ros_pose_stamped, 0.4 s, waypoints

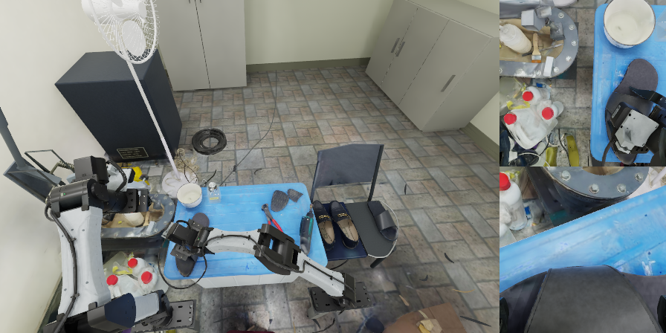R 264 267 229, 47 48 -74, 85 -48 23, 98. L 272 359 508, 47 2 -88, 2 -100 -1, 97. Camera -110 9 1090, 65 -4 -76, -9 -100 -2
right_pose: {position: {x: 0.2638, y: 0.2665, z: 0.2294}, orientation: {x: -0.785, y: -0.505, z: -0.350, w: 0.079}}
right_gripper: {position: 0.0976}
left_pose: {position: {x: 0.2718, y: 0.3588, z: 0.5078}, orientation: {x: -0.971, y: -0.006, z: -0.241, w: 0.008}}
left_gripper: {position: 0.0970}

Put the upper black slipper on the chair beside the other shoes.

right_pose: {position: {x: 0.2638, y: 0.2665, z: 0.2294}, orientation: {x: -0.786, y: -0.506, z: -0.346, w: 0.085}}
right_gripper: {position: 0.0912}
left_pose: {position: {x: 0.2726, y: 0.3583, z: 0.5071}, orientation: {x: -0.971, y: -0.004, z: -0.241, w: 0.005}}
left_gripper: {position: 0.0981}
